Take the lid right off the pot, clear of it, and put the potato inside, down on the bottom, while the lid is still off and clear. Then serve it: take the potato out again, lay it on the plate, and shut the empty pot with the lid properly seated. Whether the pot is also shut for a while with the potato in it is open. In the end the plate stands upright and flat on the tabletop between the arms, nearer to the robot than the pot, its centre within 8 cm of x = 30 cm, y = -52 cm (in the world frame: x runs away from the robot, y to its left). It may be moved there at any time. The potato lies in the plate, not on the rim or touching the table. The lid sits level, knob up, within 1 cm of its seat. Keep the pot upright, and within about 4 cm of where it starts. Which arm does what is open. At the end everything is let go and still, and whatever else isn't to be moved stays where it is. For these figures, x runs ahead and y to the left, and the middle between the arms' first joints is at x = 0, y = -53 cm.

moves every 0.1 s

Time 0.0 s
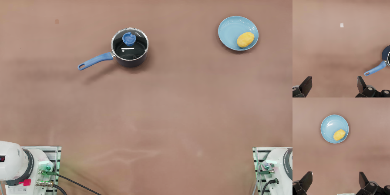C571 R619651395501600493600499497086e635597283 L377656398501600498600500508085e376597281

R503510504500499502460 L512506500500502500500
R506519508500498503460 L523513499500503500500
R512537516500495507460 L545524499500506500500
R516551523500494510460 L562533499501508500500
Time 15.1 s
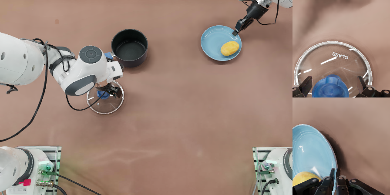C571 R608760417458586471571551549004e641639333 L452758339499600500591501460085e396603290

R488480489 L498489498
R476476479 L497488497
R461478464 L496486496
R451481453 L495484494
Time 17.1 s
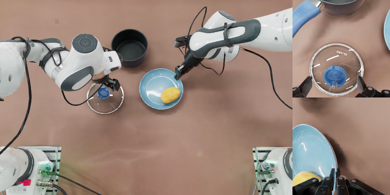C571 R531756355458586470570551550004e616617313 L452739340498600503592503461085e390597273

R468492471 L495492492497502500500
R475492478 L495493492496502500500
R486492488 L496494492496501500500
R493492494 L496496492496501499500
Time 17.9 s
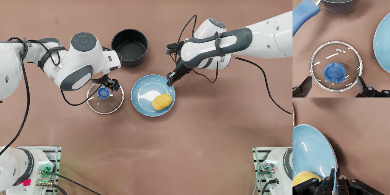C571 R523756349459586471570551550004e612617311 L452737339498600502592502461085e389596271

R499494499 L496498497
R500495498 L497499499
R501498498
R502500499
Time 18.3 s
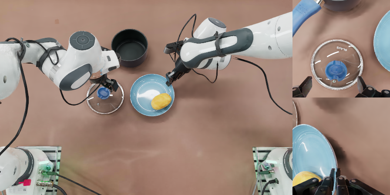C571 R522754348459587472571550550004e612616310 L451737338498600500591502460085e389596270

R503502500
R502502500
hold
hold
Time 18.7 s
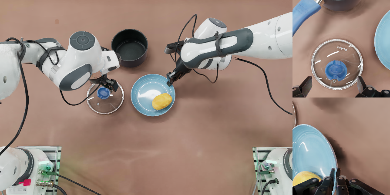C571 R523754348459587472571550550004e612616309 L451737338498600500591502460085e389596270

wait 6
R498504501
R498508502
R498512502
R497516502
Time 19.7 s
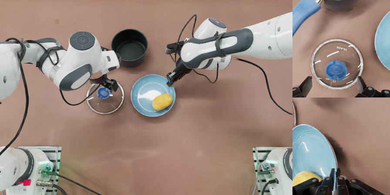C571 R523755348459587471571550550004e612616310 L451737338498600500591502460085e389596270

R497517502
R496518503
R496516504500500501517
R495514506501500501517
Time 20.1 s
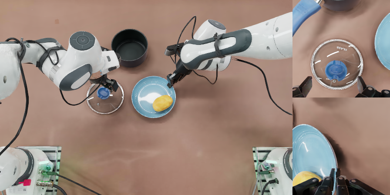C571 R524757347460587470572550549009e612617310 L451737338498600500591502460085e389596270

R494512507501500502517
R494512507501500502507
R498502510501500502505 L510502499
R503493512501500502505 L520503498
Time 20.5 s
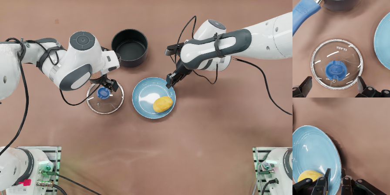C571 R524756347460587470572550549023e612616310 L451737338498600500591502459085e389596271

R514475516501500501505 L538506495499503499500
R526457518 L553509494498505498500
R544446515501499501540 L567514492496512496500
R558441510502499501540 L574518492494518495500
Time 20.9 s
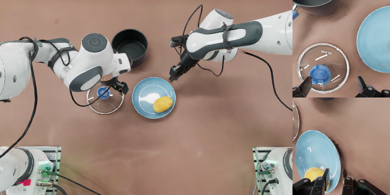C571 R527748352459586470571551548026e615613307 L462737335501600500589499454085e392597274

R572448500502499500540 L578521493493523494490
R580457490502499499540 L578522495493526493490
R584466484501500499537 L578522496492527493490
R584472480501500499525 L578522496493527493500
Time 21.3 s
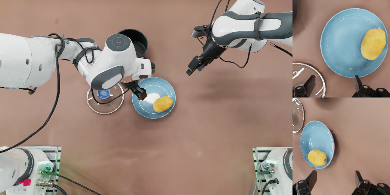C571 R549732352458585470570552549078e625602292 L486741331508599491573488433075e400604287

R581475480502500499514 L574520496493526494500
R577477481 L570519496494525494500
R567480483 L560517497495521495500
R559483485 L552515499496519496500
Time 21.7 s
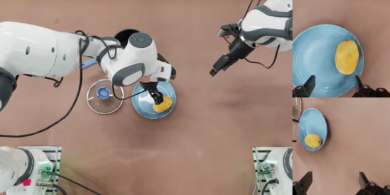C571 R570724348458586470570552548086e630596277 L505745329512598482555479419075e408612299

R546487488 L541512501498513498500
R537492491 L533510502499508500500
R525497494 L521507503500504501500
R517501496 L513505503501503501500
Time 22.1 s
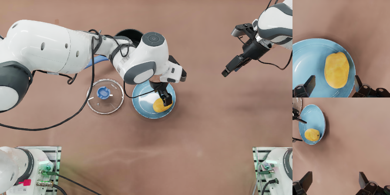C571 R578721345457585471570552548086e632595270 L513747328512597478548475416075e413618303

R512503498 L506504505502502501500
R510503499 L502504505502502501500
R510503500 L501504505502502501500
R508502501 L501504505502502501500
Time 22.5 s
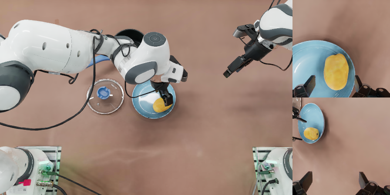C571 R580721345457585471570552549086e632595269 L514747328512597479548476415075e413619304

R506501500 L502503504
R502500500 L502503503
L502502502
L501502500
